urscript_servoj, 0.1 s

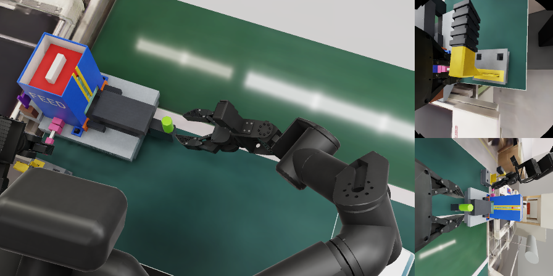R joints 79 -135 -37 -98 -68 -24 26, 418 -26 147, 1 86 -50, 100 0 1, 51. L joints 91 87 63 -138 -59 -28 -54, 263 303 81, 25 0 -97, -2 100 0, 16. Camera 51 -217 1200, 32 11 -94, 34 -94 0
servoj([1.3813, -2.3506, -0.6472, -1.7062, -1.1930, -0.4143, 0.4554]) # right
rq_move(134) # right
servoj([1.5908, 1.5234, 1.0936, -2.4142, -1.0212, -0.4844, -0.9458]) # left
rq_move(218) # left

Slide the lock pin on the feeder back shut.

servoj([1.5645, 1.5488, 1.1199, -2.3893, -0.9678, -0.5297, -0.9662]) # left
rq_move(255) # left
